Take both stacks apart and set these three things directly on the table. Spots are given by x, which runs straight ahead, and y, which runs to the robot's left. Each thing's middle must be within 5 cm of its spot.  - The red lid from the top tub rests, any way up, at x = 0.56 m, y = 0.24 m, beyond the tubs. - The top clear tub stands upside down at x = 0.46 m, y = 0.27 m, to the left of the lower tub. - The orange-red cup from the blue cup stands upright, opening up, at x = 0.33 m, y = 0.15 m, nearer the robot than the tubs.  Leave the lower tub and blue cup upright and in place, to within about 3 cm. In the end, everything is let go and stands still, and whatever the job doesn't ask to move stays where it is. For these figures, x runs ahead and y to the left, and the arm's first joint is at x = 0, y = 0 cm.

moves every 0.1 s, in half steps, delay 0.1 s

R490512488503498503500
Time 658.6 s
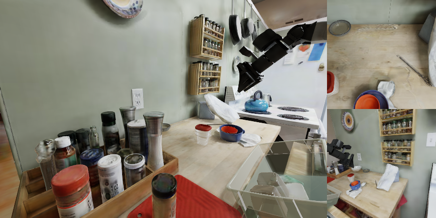C512 R592512404451566557575499566072

R481526479506494506500
R469548462509490510500
R463572451507490510500
R465572461507494508500
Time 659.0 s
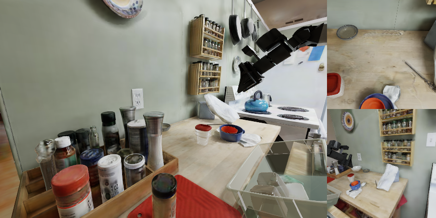C512 R589514400445561557572499570072

R462568466508496512500
R459562469511496515500
R456566461514494517500
R469550474510498512500
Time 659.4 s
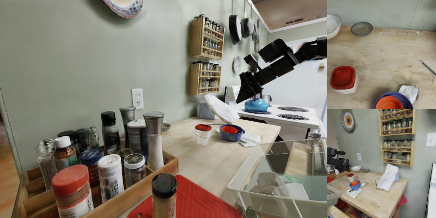C512 R582524391438555555566500575072

R467548477509498514500
R463550476512498517500
R458566461512496517500
R471558469507498510500
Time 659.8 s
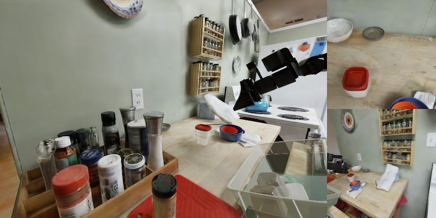C512 R576531386431547554562500579072

R469552476506500513500
R464552478509500516500
R461570468509498514500
R454582473504498507500
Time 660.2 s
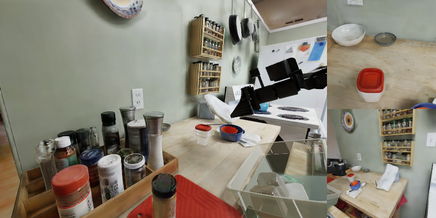C512 R570536380424538553558501582072

R455572491504502505500
R462550506502506506500
R471536513501508504500
R478530517499508498500
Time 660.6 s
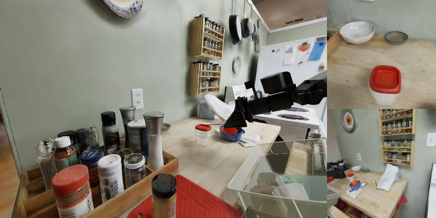C512 R562544377422535552555500583072

R483530520498508494500
R485524519498508494500
R485514517499506496500
R486516517499506496500
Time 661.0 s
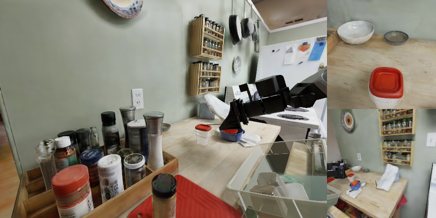C512 R559546379423535553556500583072

R489520518496506495500
R493524517496508495500
R493524519496508493500
R495524516498506492500
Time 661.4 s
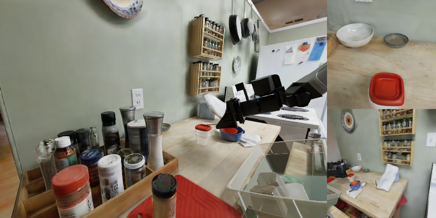C512 R556546380423535553557500582072

R497524516498506492500
R502526512498506492500
R505528509498506492500
R505528509498506492500
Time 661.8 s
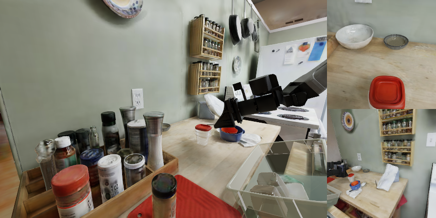C512 R555546381423535554557500582072

R507526508498506492500
R507526508498506492500
R506522506496504495500
R504514505
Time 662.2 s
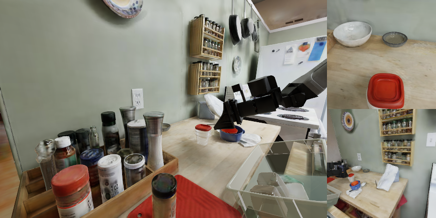C512 R555548381424536554558499581072

R503508503
R503506501
hold
hold
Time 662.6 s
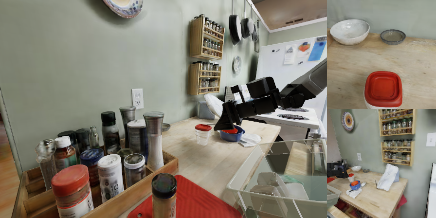C512 R556549382425537555559500580072

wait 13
R495506506499502498500
R489508512
R481508521499504496500
R471498528
R463484530501504504500
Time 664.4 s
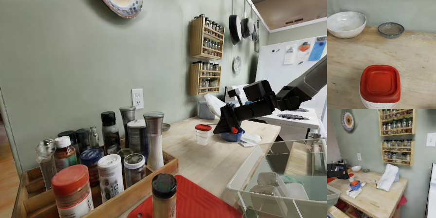C512 R556553384428541556561499579072

R463484529
R462486525503504503500
R462488525
R462486525
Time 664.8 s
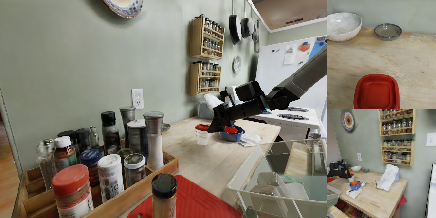C512 R551554388430542557562498578072

R465484523
R469480522504502505500
R475480514
R476480512
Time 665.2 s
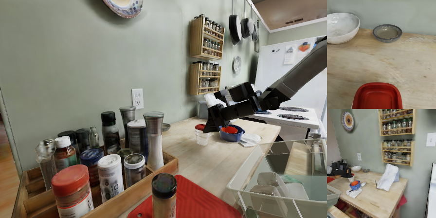C512 R548555391431543558563498577072

R476482512
R475484514
R475482514
R476482512
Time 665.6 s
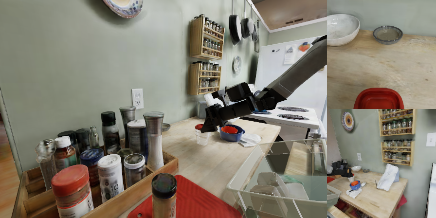C512 R546555392431542558564498577072

R480482509
R483482507
R485482507
R487480506
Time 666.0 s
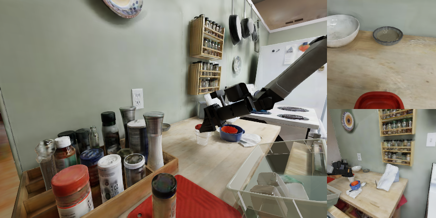C512 R545555393431542558564498577072

R487480506
R487482506
R489484504
R492490502
R496496501
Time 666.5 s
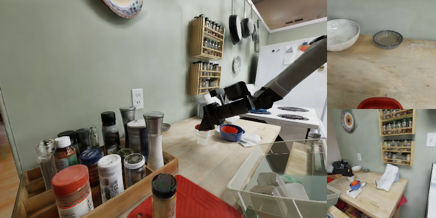C512 R544553393430541559564499577072

hold
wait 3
R500498500500500500494
R500498500500500500494
R500500500500502500488
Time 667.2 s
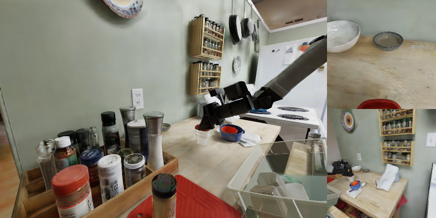C512 R543553394430540559564499577069

R500500500500502500494
R499500498500500500488
R499500498500500500494
R499500498499500498494
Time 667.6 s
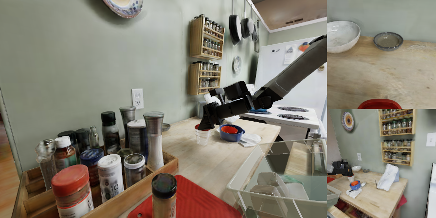C512 R543553394430540559564499577068

R499486498501500502494
R500474500502500506504
R504458499503500510500
R504442499504500513500
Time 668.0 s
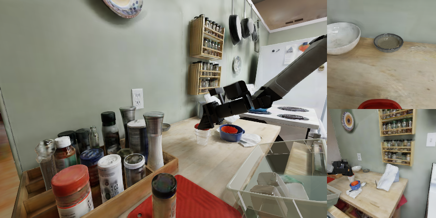C512 R543552394429539559564499577067

R503442497504500513500
R503446497504500511500
R503458497503500510500
R503468497502500506500
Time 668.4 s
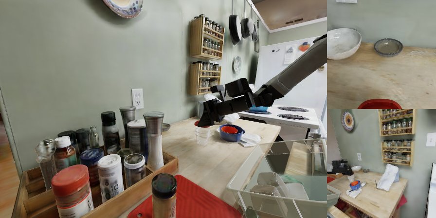C512 R543549394428537559564500577067

R503470497502500506500
R504470499502500506500
R504472499
R504482499
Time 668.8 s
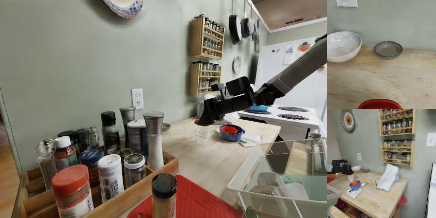C512 R542545394427534560564501577067

R503498497
R503508497
R504510499
R504510499
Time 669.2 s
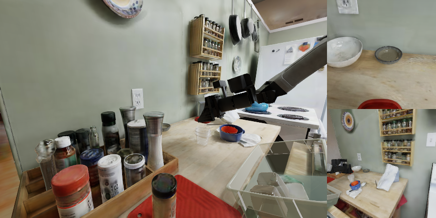C512 R543544394427533560564501577067

R502508499
R501506497
R500504500
hold
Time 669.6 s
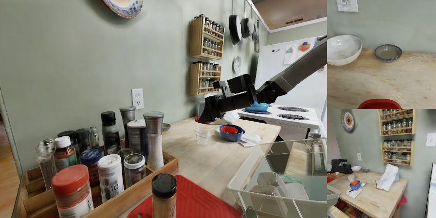C512 R543544394427534560564501577067

hold
R483504505497498499500
R466504511497494497500
R439504519496488495500
R422516527494482489500
R440534521493484485500
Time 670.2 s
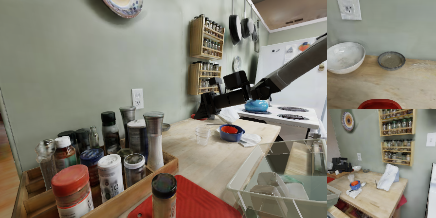C512 R536540396426532558562502578067

R441544519492482482500
R438548517493480479500
R425546522493476479500
R424554524493476477500
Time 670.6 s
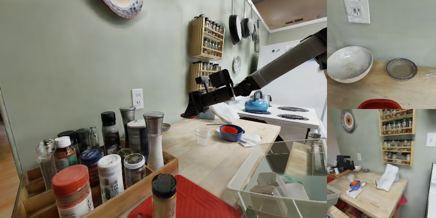C512 R523540401422537551556502583067

R427566521490476474500
R433576519489476472500
R449602512487480466500
R466622506487482464500
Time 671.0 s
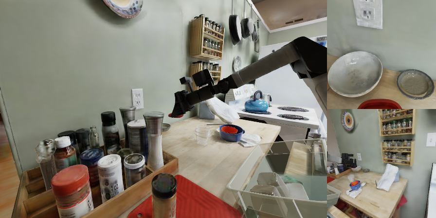C512 R509542405420542543548501588067

R484622503487486466500
R501622497488490468500
R510608499489494472500
R508592499491496478500
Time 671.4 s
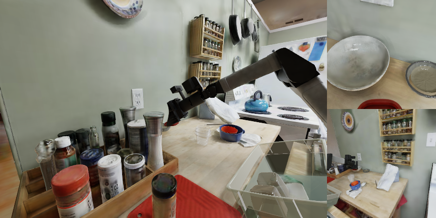C512 R507553405424553537544500590067

R505576503493496483500
R505570503494496487500
R505566503494496487500
R504564505496496489500
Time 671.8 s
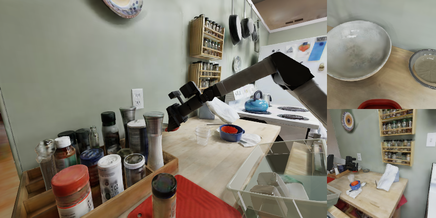C512 R507559405427558535543500590067

R504564505496498489500
R506562505496498489500
R506560505496498489500
R506560505496498489500
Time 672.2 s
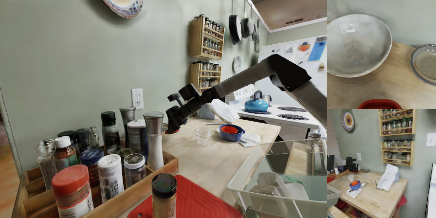C512 R507562405428560535543500590067

R504556505496498489500
R504552505497498490514
R506548505497498490508
R508546504498498492506
